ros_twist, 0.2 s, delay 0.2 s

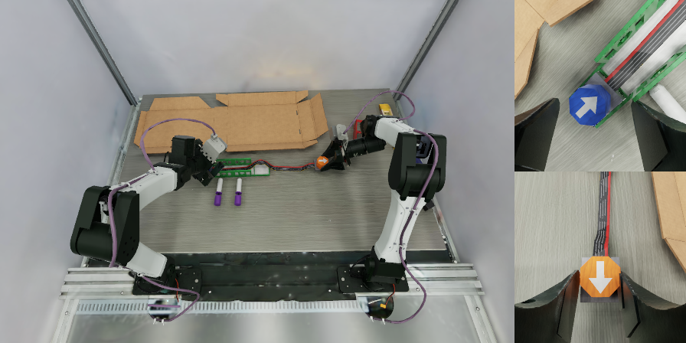R 383 -203 58, 1 90 -43, 100 -1 -2, 38. L 374 216 51, 62 -32 -72, -67 -69 -28, 78. Camera -112 24 853, 50 1 -87, -1 -100 -2

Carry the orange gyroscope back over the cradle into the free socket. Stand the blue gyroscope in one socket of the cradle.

right_twist: {linear: {x: 0.000, y: 0.000, z: 0.000}, angular: {x: 0.00, y: 0.00, z: 0.00}}
right_gripper: {position: 0.000}
left_twist: {linear: {x: -0.004, y: -0.011, z: 0.002}, angular: {x: 0.00, y: 0.00, z: 0.00}}
left_gripper: {position: 0.078}
